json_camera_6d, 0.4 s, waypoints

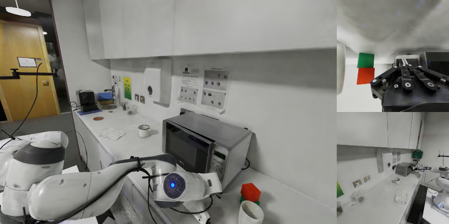R 222 354 643, 61 39 69, -65 -26 72, 0. Camera 571, 3 -95 -31
{"arm": {"position": [0.222, 0.354, 0.643], "rotation": [-0.462, 0.882, -0.093, -0.646, -0.263, 0.717], "gripper": 0.000}}

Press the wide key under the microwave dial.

{"arm": {"position": [0.227, 0.353, 0.647], "rotation": [-0.472, 0.877, -0.090, -0.640, -0.270, 0.720], "gripper": 0.000}}
